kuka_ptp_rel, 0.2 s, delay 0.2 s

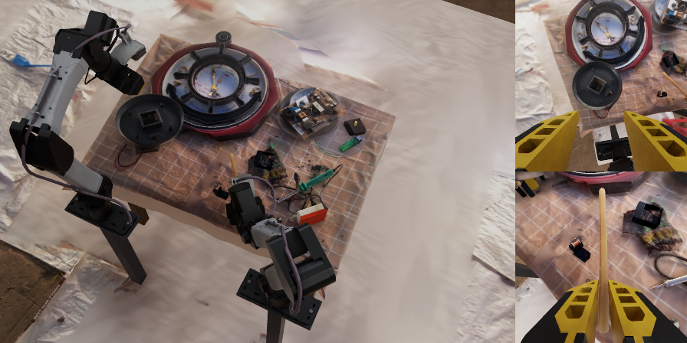R joints 52 66 13 8 9 11, 190 -73 50, 55 47 -69, 62 -79 -4, 11. L joints 10 74 89 -80 9 19, 270 302 293, 45 -7 -89, -18 -98 -1, 57. Camera -401 -417 1281, 48 24 -84, 45 -90 0

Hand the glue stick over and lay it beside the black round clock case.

R: PTP_REL {A1 -8.54, A2 8.41, A3 11.28, A4 -9.16, A5 -14.94, A6 -18.53}
R: GRIP(0.0)
L: PTP_REL {A1 -6.71, A2 2.60, A3 -4.01, A4 3.04, A5 3.07, A6 10.45}
L: GRIP(56.4)
